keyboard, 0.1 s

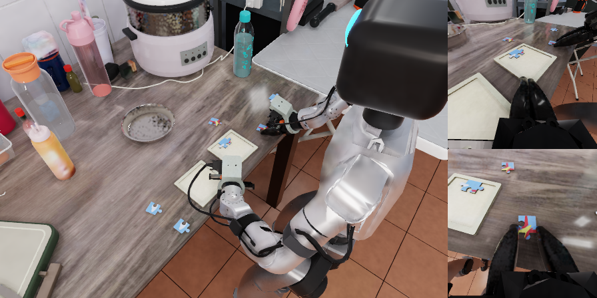R 136 731 682, -68 63 36, 47 0 88, 28. L 24 729 527, 4 36 93, 100 0 -4, 0. Camera 741, 0 78 63, 100 0 0

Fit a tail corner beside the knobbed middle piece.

R> a1 r5 s1 x6
